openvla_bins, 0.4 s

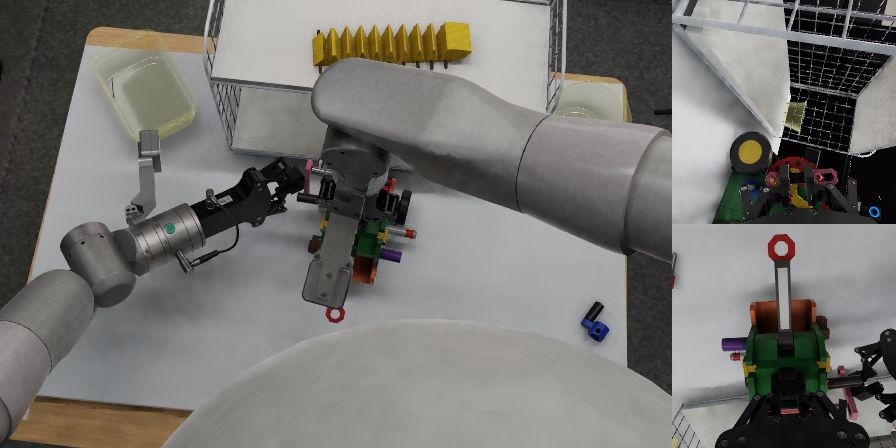R 24 -10 944, 0 32 95, -97 -21 7, 14. L -56 -54 1010, 84 -39 38, 10 -58 -81, 13. Camera 1021, 0 -32 -95

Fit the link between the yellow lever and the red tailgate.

128 128 128 128 128 128 0 130 130 132 125 132 125 0
